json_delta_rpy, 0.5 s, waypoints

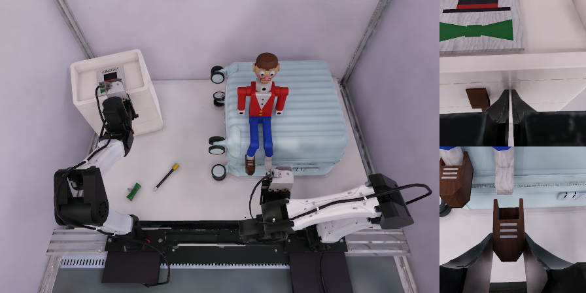R 133 -153 182, 94 -3 -35, -3 -100 1, 31. L 449 362 218, 94 27 -20, 28 -96 0, 0. Camera -198 -24 971, 52 4 -85, 1 -100 -4

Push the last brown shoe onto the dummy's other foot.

{"right": {"position": {"x": 8.1, "y": 5.3, "z": 1.7}, "rotation": {"roll": 0.2, "pitch": 1.2, "yaw": -0.5}, "grip": 0.00}}
